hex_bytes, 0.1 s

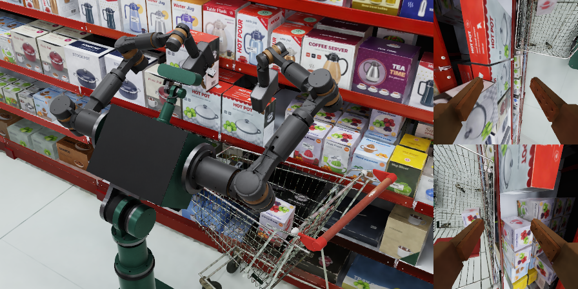R 192 933 1629, 14 89 44, 50 -44 74, 50. L -37 880 1741, 30 89 33, -49 44 -75, 51. Base. Head 0 30. Camera 1237, 0 56 83, 100 0 0

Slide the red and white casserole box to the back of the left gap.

8027FC80F7F97E980D4D37FF8008058008008004FC800800800800800
